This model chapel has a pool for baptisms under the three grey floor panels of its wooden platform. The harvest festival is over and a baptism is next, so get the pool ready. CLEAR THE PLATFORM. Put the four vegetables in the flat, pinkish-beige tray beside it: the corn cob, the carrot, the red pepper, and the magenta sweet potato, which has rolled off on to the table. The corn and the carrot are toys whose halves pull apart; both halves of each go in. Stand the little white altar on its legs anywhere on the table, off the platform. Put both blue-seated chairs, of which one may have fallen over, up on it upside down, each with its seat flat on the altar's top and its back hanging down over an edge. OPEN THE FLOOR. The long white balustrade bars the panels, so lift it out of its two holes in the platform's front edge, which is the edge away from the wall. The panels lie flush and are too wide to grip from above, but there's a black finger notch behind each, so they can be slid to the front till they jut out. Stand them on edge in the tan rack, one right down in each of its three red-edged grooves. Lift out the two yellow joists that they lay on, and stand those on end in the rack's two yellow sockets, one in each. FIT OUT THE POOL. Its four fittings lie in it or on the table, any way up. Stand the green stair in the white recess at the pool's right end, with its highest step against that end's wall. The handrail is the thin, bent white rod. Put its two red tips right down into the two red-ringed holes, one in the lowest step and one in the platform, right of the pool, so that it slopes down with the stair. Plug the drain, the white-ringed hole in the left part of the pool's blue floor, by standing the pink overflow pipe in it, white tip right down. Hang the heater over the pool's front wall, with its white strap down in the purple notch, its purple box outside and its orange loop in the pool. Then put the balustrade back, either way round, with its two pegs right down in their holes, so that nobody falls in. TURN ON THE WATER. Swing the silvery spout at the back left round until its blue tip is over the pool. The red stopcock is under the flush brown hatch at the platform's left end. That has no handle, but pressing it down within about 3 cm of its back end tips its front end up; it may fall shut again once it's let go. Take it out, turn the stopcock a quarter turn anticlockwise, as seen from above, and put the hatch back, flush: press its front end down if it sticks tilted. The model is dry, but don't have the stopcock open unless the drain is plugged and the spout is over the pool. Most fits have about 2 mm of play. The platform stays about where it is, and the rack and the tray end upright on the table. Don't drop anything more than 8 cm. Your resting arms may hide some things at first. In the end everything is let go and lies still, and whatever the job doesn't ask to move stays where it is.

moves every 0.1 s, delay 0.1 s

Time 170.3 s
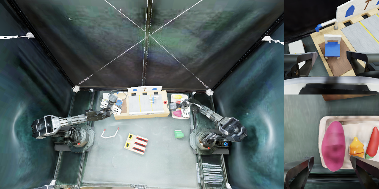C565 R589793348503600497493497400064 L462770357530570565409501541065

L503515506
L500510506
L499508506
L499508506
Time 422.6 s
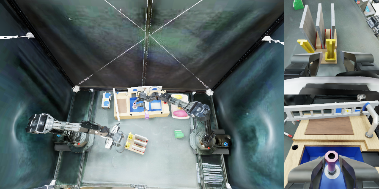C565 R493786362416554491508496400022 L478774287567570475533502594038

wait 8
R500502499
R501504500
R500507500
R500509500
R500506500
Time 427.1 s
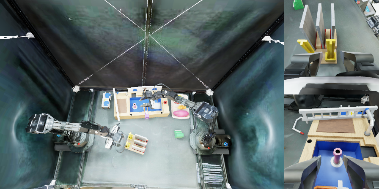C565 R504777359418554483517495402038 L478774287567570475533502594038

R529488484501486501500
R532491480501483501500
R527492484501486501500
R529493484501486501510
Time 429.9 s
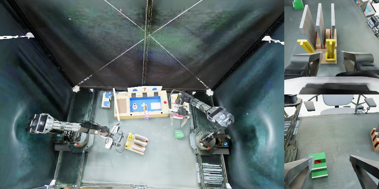C565 R573772313491553415599496487064 L478774287567570475533502594038

R523514484499488499500
R521516485499488499500
R514512489500493499500
R508513494500496499500
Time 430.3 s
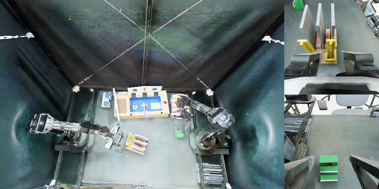C565 R580776308502552415600497500064 L478774287567570475533502594038

R504514497
R502515498
R502514498
R502513497
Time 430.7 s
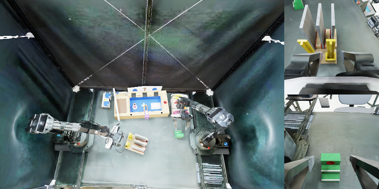C565 R581780308503553416600497502064 L478774287567570475533502594038

R502512497
R502511497
R503511497
R503509497
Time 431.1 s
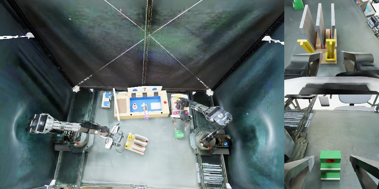C565 R581783308503553416600497502064 L478774287567570475533502594038

R502506497
R502504497
R503503497
R503503497
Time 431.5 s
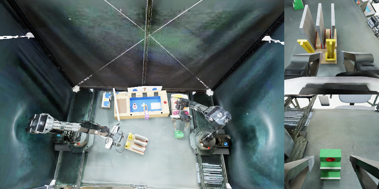C565 R581784308503553415600497502064 L478774287567570475533502594038

R503503497
R502503497
R502502497
R503502497
R502502497
R502502497
R502502497
R502502497
R502502497
R502502498
R502501499
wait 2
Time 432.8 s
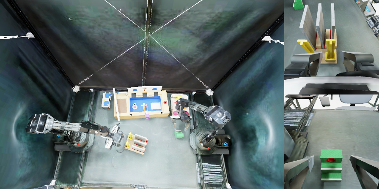C565 R581785307504553415600496502064 L478774287567570475533502594038

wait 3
R500514500
R500527500
R500523500
R500521500
R499522501
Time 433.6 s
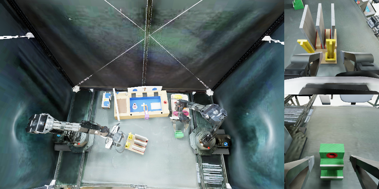C565 R582791307504552415600496503064 L478774287567570475533502594038

R500523500
R500515500
R500513500
R499512500
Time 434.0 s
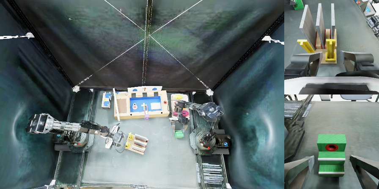C565 R581798307504552415600496503064 L478774287567570475533502594038

R499512500
R499511500
R499510500
R499509500
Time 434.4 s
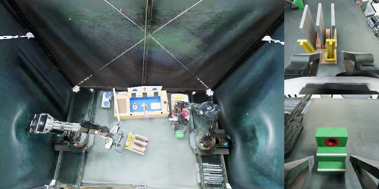C565 R581802307505552415600496503064 L478774287567570475533502594038

R499509499
R500508500
R499504500
hold
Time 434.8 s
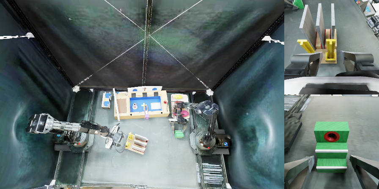C565 R581805307504552415600496503064 L478774287567570475533502594038

hold
hold
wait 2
R500500500500500500460
R500500500500500500460
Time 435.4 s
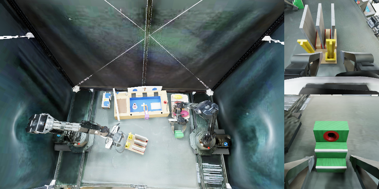C565 R581805307504552415600496503058 L478774287567570475533502594038

R500500500500500500460
R500500500500500500460
R501500500500500500460
R500500500500500500460
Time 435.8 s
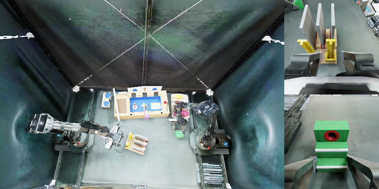C565 R581805307504552415600496503050 L478774287567570475533502594038

R500476500
R500451500
R500433501
R500428501
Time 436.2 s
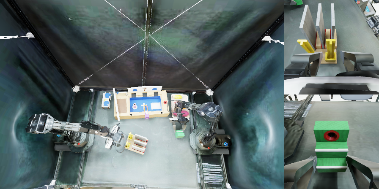C565 R581795306505551414600495503050 L478774287567570475533502594038

R496429508504503499490
R491430513507506497490
R487448519512510494490
R484464524514512492490
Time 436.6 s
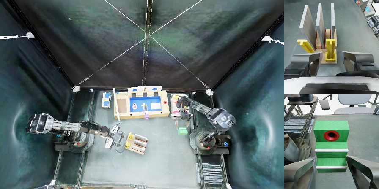C565 R580773308504554416599490499050 L478774287567570475533502594038

R482481527516514491490
R481489528516514490490
R480495528517514490490
R479496527517513491490
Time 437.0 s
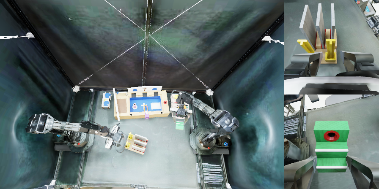C565 R575768316500567426595477480050 L478774287567570475533502594038

R479496527517513491490
R480496528517514490490
R480497528517514490490
R479497529517514490490
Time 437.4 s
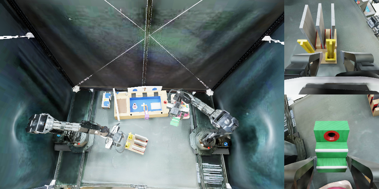C565 R569768324500580440586469459050 L478774287567570475533502594038

R479497528516513491490
R479497529516513491490
R480497529516513490490
R479496529517514490490
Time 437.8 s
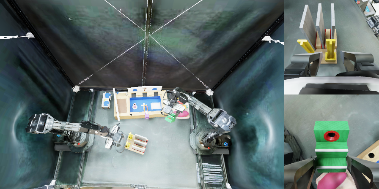C565 R563769333505589455573466440050 L478774287567570475533502594038

R479496528517514490490
R479496528517513491490
R479495529517513491490
R479495529517513491490
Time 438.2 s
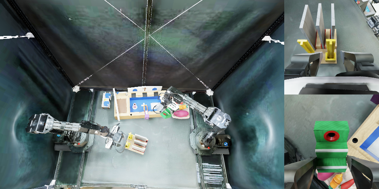C565 R557771341513595471556469423050 L478774287567570475533502594038

R479494529517513490490
R480493528517513490490
R480493528517513490490
R480493528517513491490
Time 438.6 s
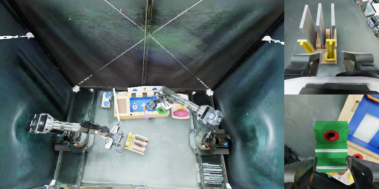C565 R552771350524596486538477410050 L478774287567570475533502594038

R480492528517514491490
R481492528517514491490
R481494528516514490490
R481496527516513489490
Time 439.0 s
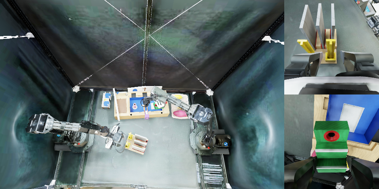C565 R546772359537593498519490402050 L478774287567570475533502594038

R485509522511511489490
R489520516506510489490
R493517511503507493490
R497516508503504498490
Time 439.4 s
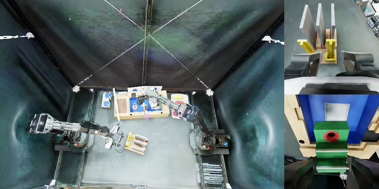C565 R542780364553585500506497400050 L478774287567570475533502594038

R499514506503502501490
R500515506503501502490
R500511504
R502508504
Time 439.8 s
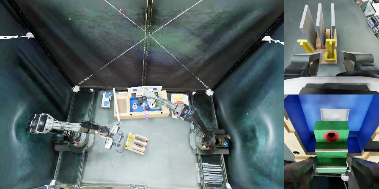C565 R542787365554584500504498400050 L478774287567570475533502594038

R503506504
R503504504
R503502505
R502500505502500502490
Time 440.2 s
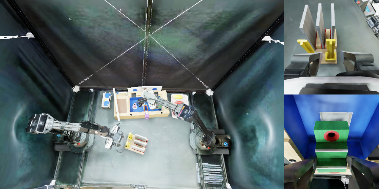C565 R543792365555583500504497400050 L478774287567570475533502594038

R502499506502501503490
R503498506502501503490
R503497507503501503490
R502493506503501502490
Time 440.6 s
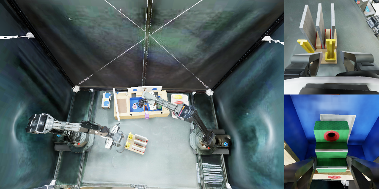C565 R544795365555583500505497400050 L478774287567570475533502594038

R500490507503502503490
R500488507503501503490
R500489507503501503490
R500488507503501503490
R500488507503501503490
R500488507503501503490
R500488507503501503490
R500488507503501503490
R500488507503501503490
R500489506502501503490
R501488506502501503490
R500489506502501502490
R500489506502501502490
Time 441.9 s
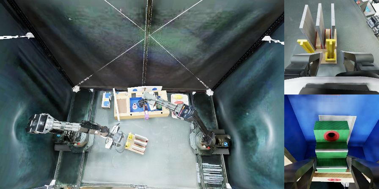C565 R545796365555583500505497400050 L478774287567570475533502594038

R500488506503502503490
R500488506503502503490
R500489506502501502490
R500488506502501502490
R500488506502501503490
R500488506502501503490
R500488506502501502490
R500489505502501502490
R500489508502501503490
R500489509502501502490
R500489509502501502490
R500490508502501502490
R500491508502501503490
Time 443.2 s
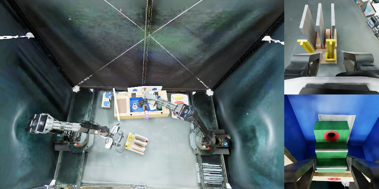C565 R545796365555583500504497400050 L478774287567570475533502594038

R500491508502501503490
R500491508502501503490
R500490508502501502490
R500490507502501502490
R500491507502501502490
R500491507502501502490
R500491507502501502490
R500491507502501502490
R500491507502501502490
R500491506502500502490
R500493505
R500493504
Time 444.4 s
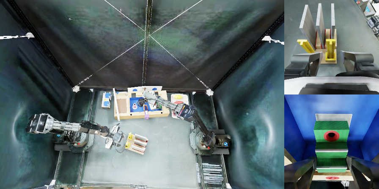C565 R545795366554584500504498400050 L478774287567570475533502594038

R500493503
R500494503
R500494503
R500494503
R500494503
R500494503
R500495502
R500498501
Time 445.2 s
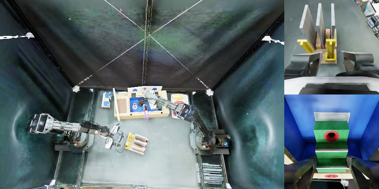C565 R545794367554584501504499400050 L478774287567570475533502594038

hold
hold
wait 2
R501504499
R501508497
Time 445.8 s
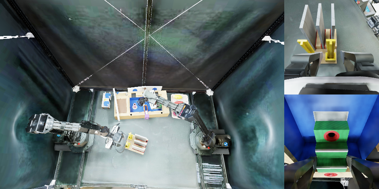C565 R545793367553585501504499400050 L478774287567570475533502594038

R501512497
R501513496
R501511496
R501512496
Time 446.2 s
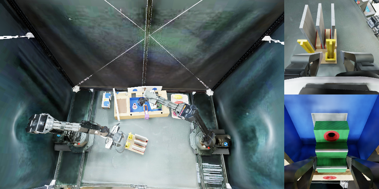C565 R545795368552585502504500400050 L478774287567570475533502594038

R500514496
R500516496
R500517496
R501516495
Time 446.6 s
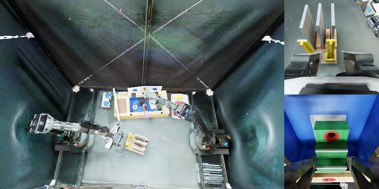C565 R544796368551586503504501400050 L478774287567570475533502594038

R502515495498501497490
R502515494498501497490
R502515494498500497490
R502515494498500497490
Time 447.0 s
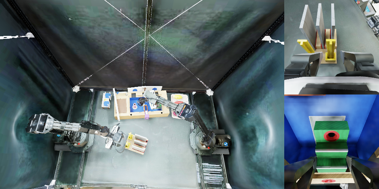C565 R544796368551586503504501400050 L478774287567570475533502594038

R502514494498500497490
R502514494498500497490
R501513494498500497490
R501513494498500497490
R501513494498500497490
R501513494498500497490
R501513494498500497490
R501513494498500497490
R502513494498500497490
R501511495
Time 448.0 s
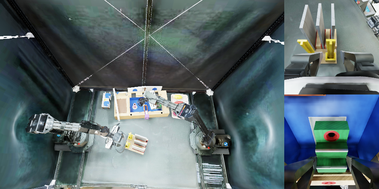C565 R544797368551586503504501400050 L478774287567570475533502594038

R501509496
R501509496
R501509496
R501509496
R501508496
R501508496
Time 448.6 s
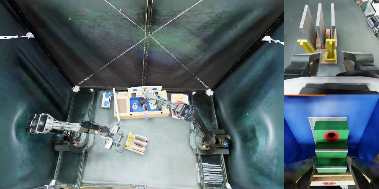C565 R544797368552585503504501400050 L478774287567570475533502594038

R501508495
R501508496
R501508496
R501508496
R501507495
R501505494
R501503493
R501502492
R501504492
R501505493
R500507493
R500509493
R501509494
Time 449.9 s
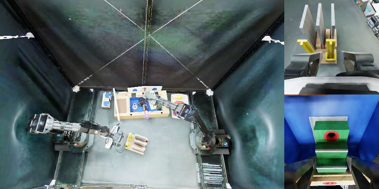C565 R545797368552585503504502400050 L478774287567570475533502594038

R501508493
R501508493
R501508494
R501508494
R501508494
R501508494
R501508494
R501508494
R501508494
R501508493
R501508494
R501508493
R501508494
R501507492
R501505490
R501504487
R502503486497500499490
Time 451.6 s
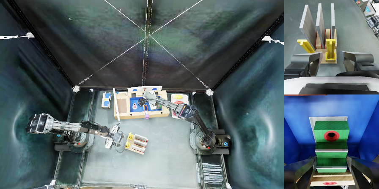C565 R545797368552585504504502400050 L478774287567570475533502594038

R502503487497500498490
R502501493
R501502493
R502503495
R501505496
R501507497
R501506497
R501506497
R501506497
R501507497
R502506497
R502506497
R501507497
R501506497
R501507497
R501506497
R501506497
R501506497
R501506497
R501504499
R500503500
R501504500498500499516
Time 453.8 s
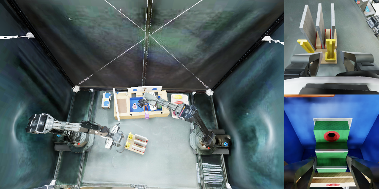C565 R545798366553585503504501400050 L478774287567570475533502594038

R501504500498500499516
R500503500499500499514
hold
hold
